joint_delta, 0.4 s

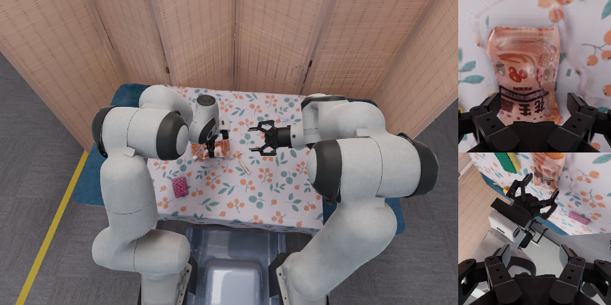R joints 41 5 -43 -145 84 107 -46, 448 -57 221, 11 93 -35, -84 -10 -54, 65. L joints -3 26 -10 -129 10 153 16, 517 118 35, -1 0 -100, -99 -13 1, 85. Camera -136 12 1105, 51 2 -86, 3 -100 0

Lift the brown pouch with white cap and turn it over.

R500500500500500500500501 L494542508529506512496499
